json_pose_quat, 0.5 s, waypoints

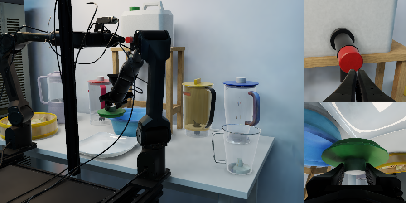R 230 23 161, 36 62 -70, -87 49 -1, 40. L 311 19 436, 97 -23 0, -23 -97 0, 0. Camera -817 -725 421, 87 46 -18, 47 -88 -1
{"right": {"position": [0.230, 0.023, 0.161], "rotation": [0.337, -0.467, 0.795, 0.193], "gripper": 0.040}, "left": {"position": [0.311, 0.019, 0.436], "rotation": [0.080, 0.701, -0.081, 0.704], "gripper": 0.000}}

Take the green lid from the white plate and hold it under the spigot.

{"right": {"position": [0.301, 0.017, 0.180], "rotation": [0.352, -0.374, 0.843, 0.160], "gripper": 0.000}}
